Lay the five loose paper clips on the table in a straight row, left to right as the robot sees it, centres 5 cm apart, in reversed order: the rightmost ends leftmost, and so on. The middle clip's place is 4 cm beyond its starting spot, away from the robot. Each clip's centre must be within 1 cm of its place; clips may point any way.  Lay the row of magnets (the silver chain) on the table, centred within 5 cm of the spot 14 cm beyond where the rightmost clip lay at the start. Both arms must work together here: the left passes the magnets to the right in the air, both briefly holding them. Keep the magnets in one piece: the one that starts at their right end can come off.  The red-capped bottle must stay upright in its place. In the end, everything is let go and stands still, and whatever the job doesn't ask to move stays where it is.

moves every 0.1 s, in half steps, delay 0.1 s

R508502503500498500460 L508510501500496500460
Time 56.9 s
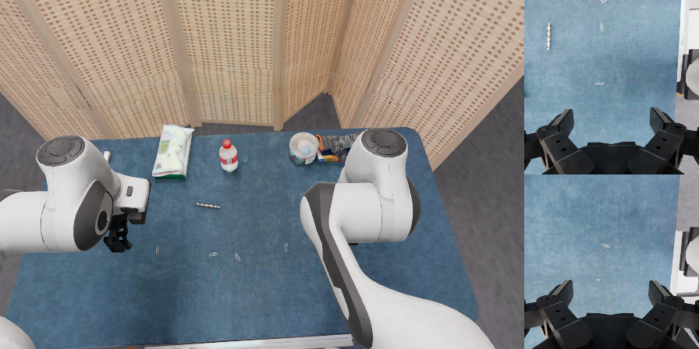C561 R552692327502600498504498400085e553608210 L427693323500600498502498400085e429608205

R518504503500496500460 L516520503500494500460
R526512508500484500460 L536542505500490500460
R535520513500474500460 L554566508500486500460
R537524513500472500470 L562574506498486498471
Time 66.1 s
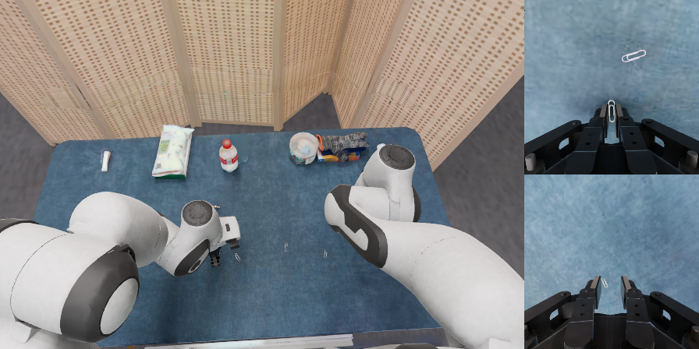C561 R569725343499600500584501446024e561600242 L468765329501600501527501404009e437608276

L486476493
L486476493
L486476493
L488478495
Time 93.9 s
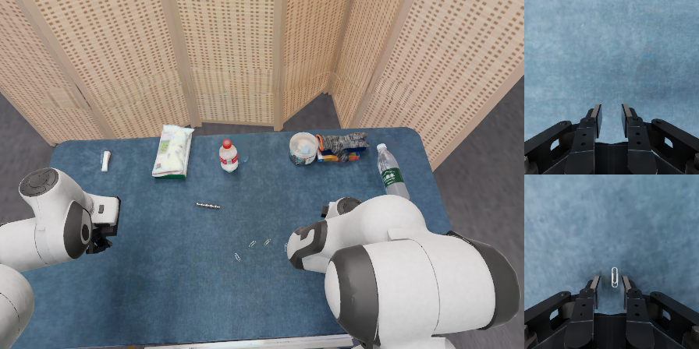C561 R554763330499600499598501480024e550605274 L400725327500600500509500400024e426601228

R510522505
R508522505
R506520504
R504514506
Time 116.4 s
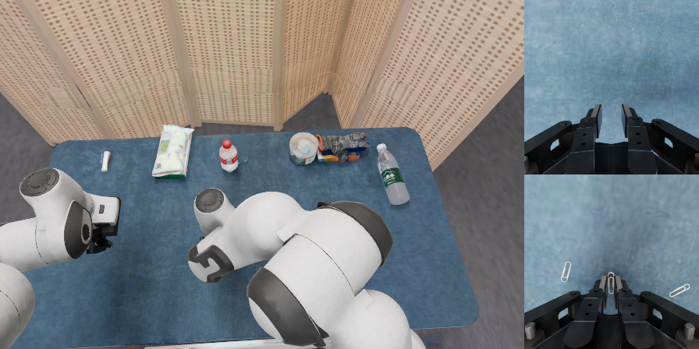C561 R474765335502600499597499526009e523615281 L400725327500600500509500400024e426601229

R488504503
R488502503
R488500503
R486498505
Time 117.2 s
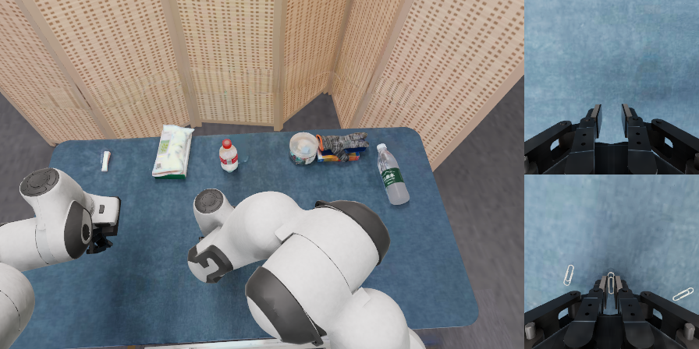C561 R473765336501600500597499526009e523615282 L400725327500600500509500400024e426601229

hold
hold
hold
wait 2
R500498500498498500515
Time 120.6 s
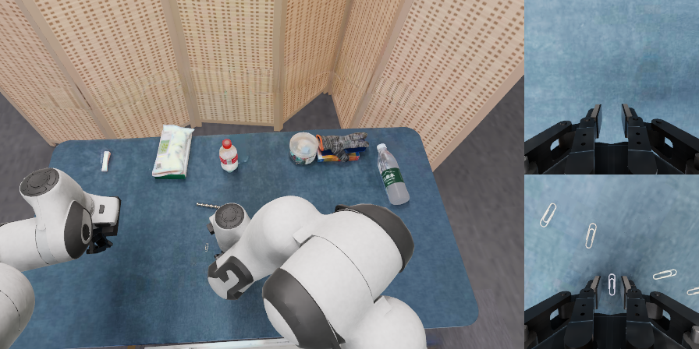C561 R484767327500600500585500553024e529612280 L400725327500600500509500400024e426601229

R506506500
R506506500
R506506500
R506506500
R506506498
R506506498
R506506498
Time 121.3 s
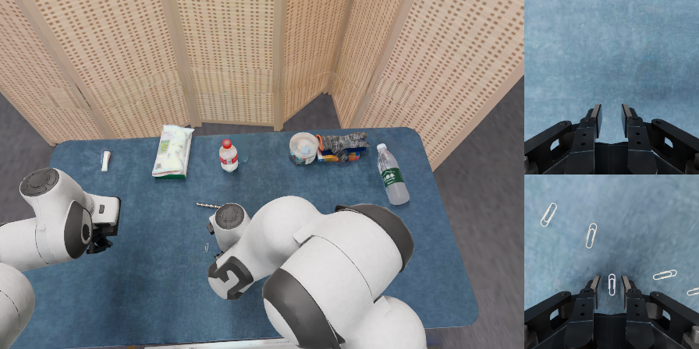C561 R484767327500600500585500553024e529612280 L400725327500600500509500400024e426601229

R506506498
R506506498
R506506498
R506506498
R506506498
R506506498500500498485
R506506498500500498485
R508506499500502498485
R514508503
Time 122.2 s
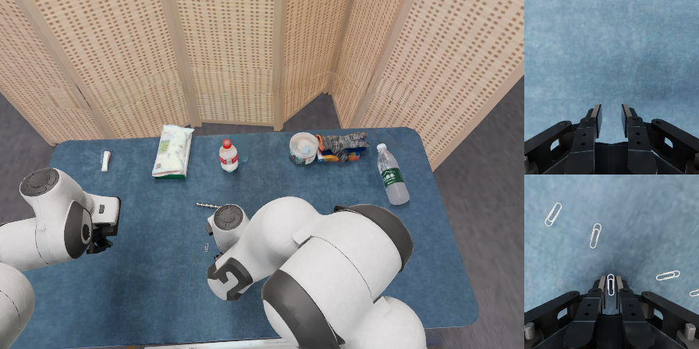C561 R483766326500600500584500554009e528612279 L400725327500600500509500400024e426601229

R514502503
R514496503
R514486503
R514478503
R514472503
R514466503
R510466499
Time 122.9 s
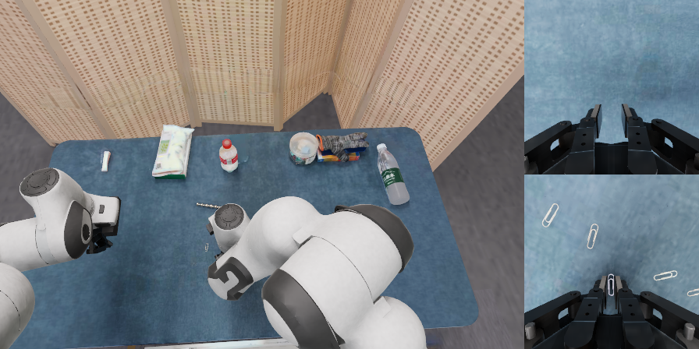C561 R484766327500600500584500554009e528612279 L400725327500600500509500400024e426601229

R506468496
R505470492
R505472490
R505472490
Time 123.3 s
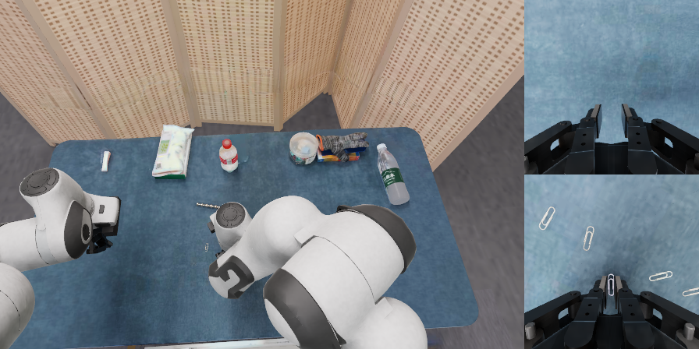C561 R485766328500600501585500553009e529611279 L400725327500600500509500400024e426601229

R505472490
R503472492
R501478492
R499488492
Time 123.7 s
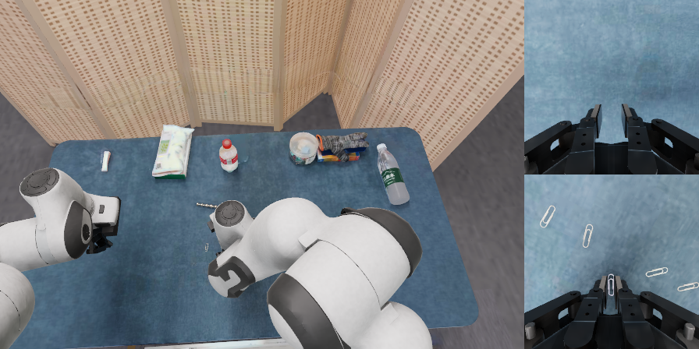C561 R486763328501600500585499553009e530610277 L400725327500600500509500400024e426601229

R497498492
R494504494
R494508498
R494506502
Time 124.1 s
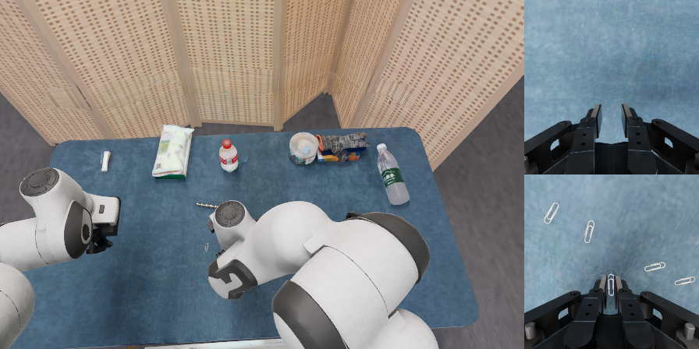C561 R486761327501600500585499553009e532609275 L400725327500600500509500400024e426601229

R496506502
R496506504
R496506504
R496506504
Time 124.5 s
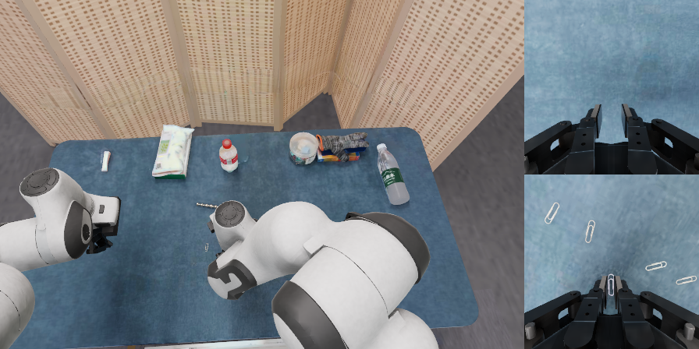C561 R486761326501600500585499553009e531609275 L400725327500600500509500400024e426601229

R496506504
R496506504
R495502514500498500500
R494500524500496500500
R493500542500494502500
R494502550498492500500
R498504554498492500500
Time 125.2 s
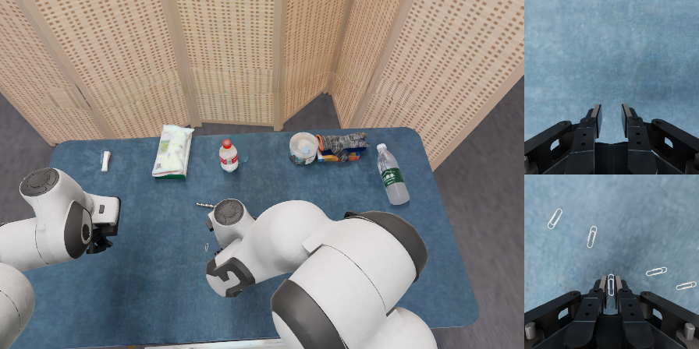C561 R484761329500600500584500554009e531609276 L400725327500600500509500400024e426601229

R498506550498494498500
R499506536
R500510528
R500512524498496500500
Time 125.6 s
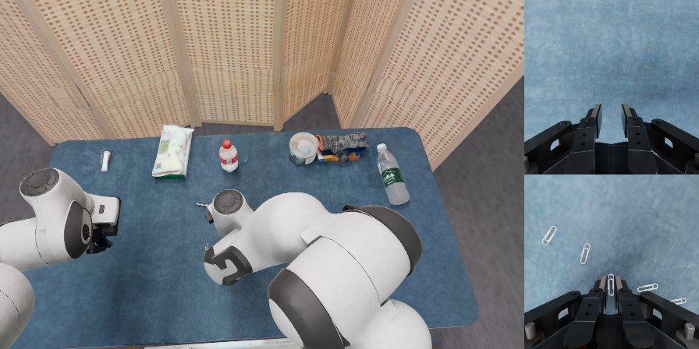C561 R484762334500600500583500556009e530611279 L400725327500600500509500400024e426601229

R504514524500494500500
R504512522
R505512518
R503512516
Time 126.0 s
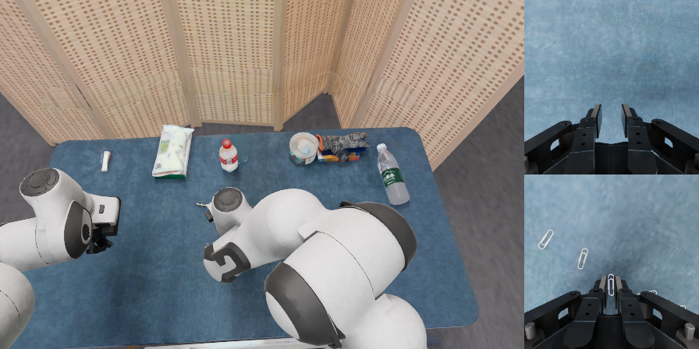C561 R483763336500600499582500557009e529612281 L400725327500600500509500400024e426601229

R503512514
R503510514
R503508516
R503508516
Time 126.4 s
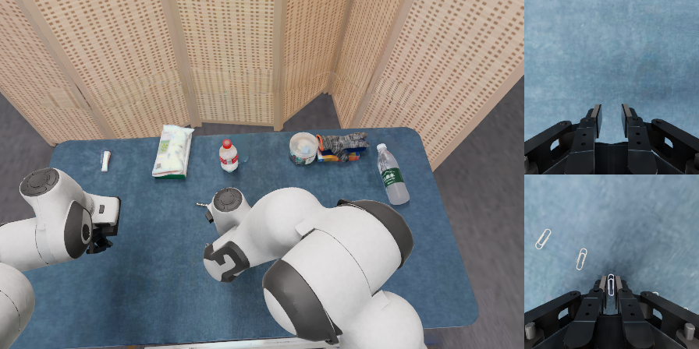C561 R483765335501600499582500557009e529613282 L400725327500600500509500400024e426601229

R503506516
R503504516
R503504516
R503502518
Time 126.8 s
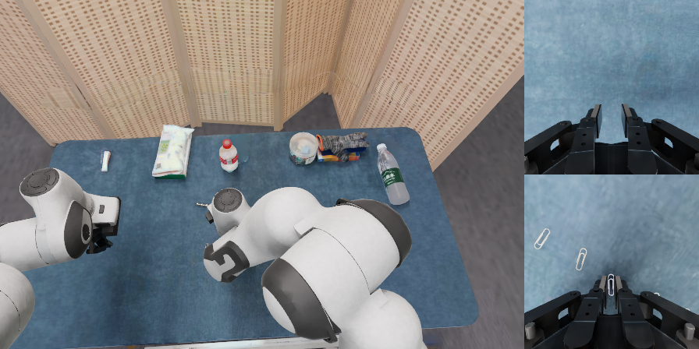C561 R483765335500600498582501557009e529613282 L400725327500600500509500400024e426601229

R503502516
R503502512
R504502506
hold
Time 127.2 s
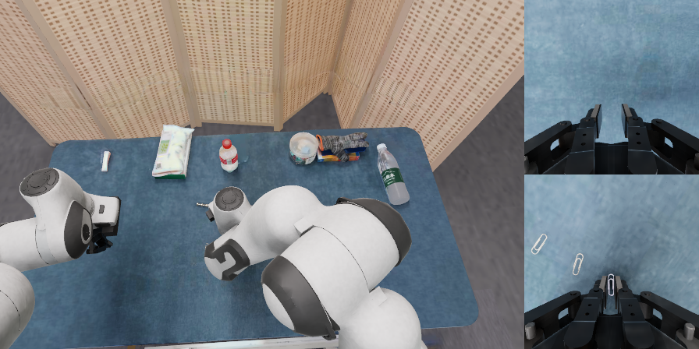C561 R484766337500600500582501558009e529614283 L400725327500600500509500400024e426601229

hold
hold
hold
R500498500500502498515 L510504507
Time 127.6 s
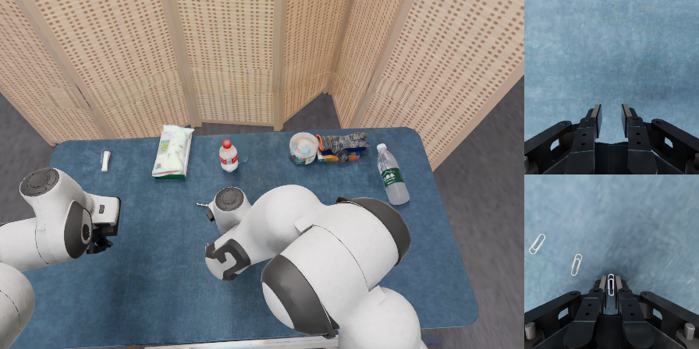C561 R484766338500600500581500559009e529614283 L400725327500600500509500400024e426601229

R500498500500502498515 L519506515500504498500
R502488498500502500515 L540516535500506498500
R504476498 L558524552500510498500
R506470496 L558526558500508498500
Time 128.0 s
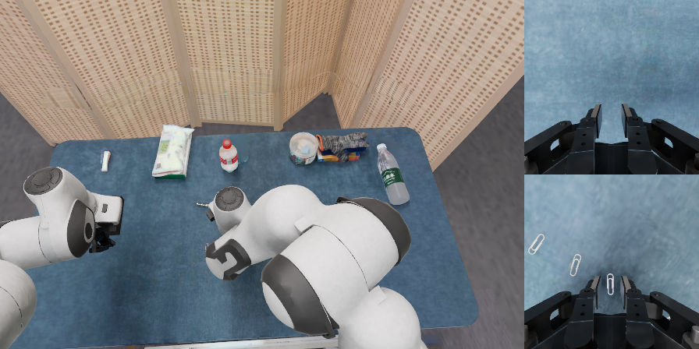C561 R484766338500600500581500559023e529614284 L401725328501600500508500400024e426601229

R522452498498508500500 L561532567500508498500
R540434497498516500500 L563536569500506498500
R555422492498520498500 L563536571502504498500
R571418485498526500500 L565538571502504498500
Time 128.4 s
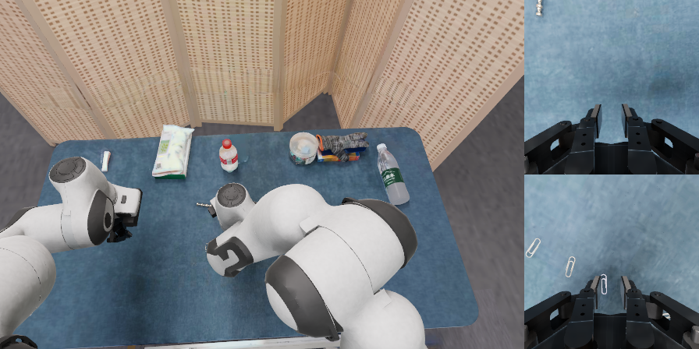C561 R485764340500600501582500557024e530613283 L411729335502600499502499400024e425600238

R584420478496530500500 L567538571502504500500
R592424473496534502500 L567538571502502500500
R570440469496526502500 L550528556
R570446469496526502500 L550530556502500498500
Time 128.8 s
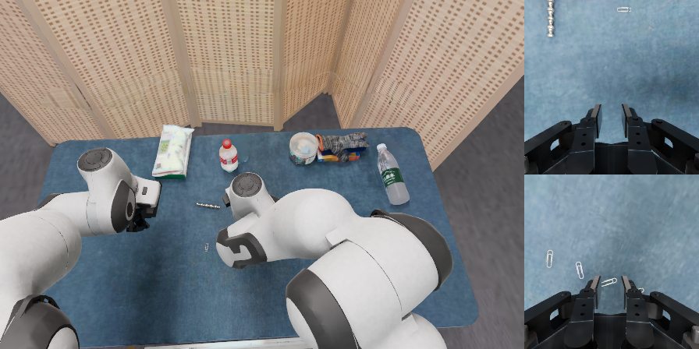C561 R495754342501600501588499547024e537608276 L420734344503600499497499400024e426600250

R572448469496526502500 L552530558
R584446470496530502500 L558534564504500498500
R566456471496524502500 L546526551
R568454471496524504500 L550532554504500498500
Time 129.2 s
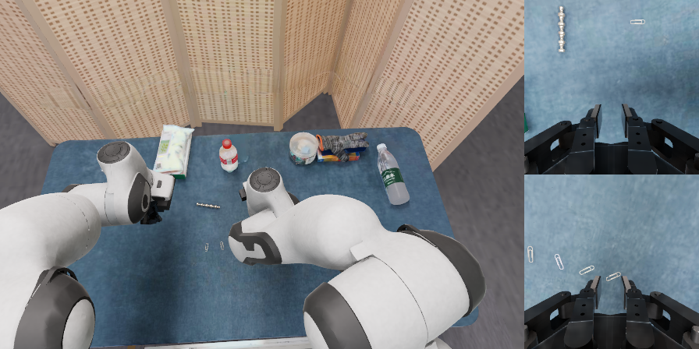C561 R507748343502600501594498535024e542604269 L428738351504600498494498400024e428602261

R570452469496526504500 L554534556
R580450470496528504500 L562538563504500498500
R562458470496522504500 L550530552
R564456469498524504500 L552536554502500498500
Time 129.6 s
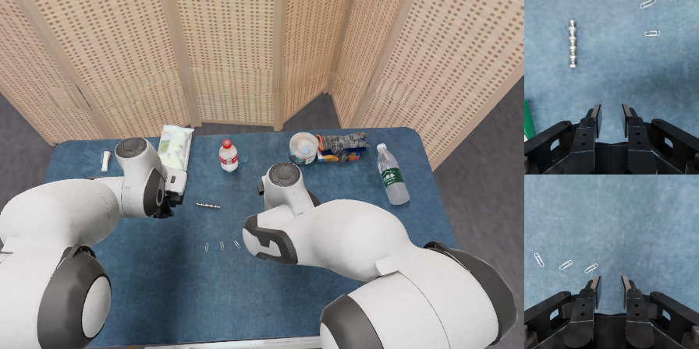C561 R517744344502600501597498526024e546602264 L434742357504600498492498400024e430604268

R568456469498526504500 L552540556504500496500
R578452470498528504500 L558544562504500496500
R560460470498522504500 L546534551
R562456470498524504500 L545542547504502498500
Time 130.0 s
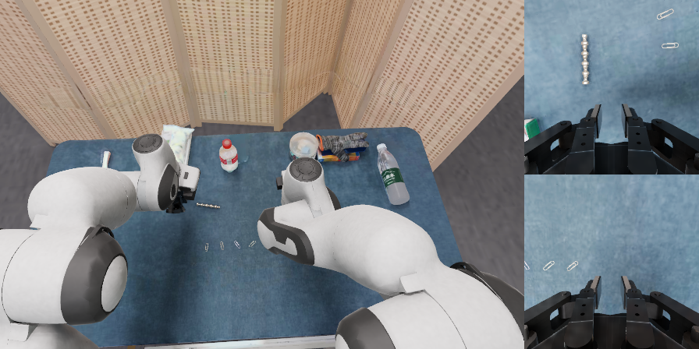C561 R527739344502600501599498514024e551601258 L441748363505600497489498401024e432608277

R558456470498526502500 L541542545504502496500
R560458470496526502500 L539542541504502496500
R556460470498524502500 L535538539504502496500
R546462471498522502500 L526530532506500496500
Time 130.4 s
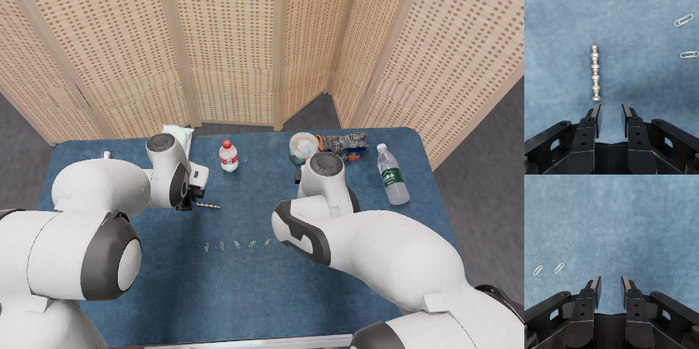C561 R538734345501600501600499500024e554600252 L448756368506600496486497401024e434613285

R534464470498522502500 L518522527506498496500
R524468470498520502500 L513514521506498498500
R516472469498516500500 L511508517506498498500
R514474471498514500500 L511504517506498498500
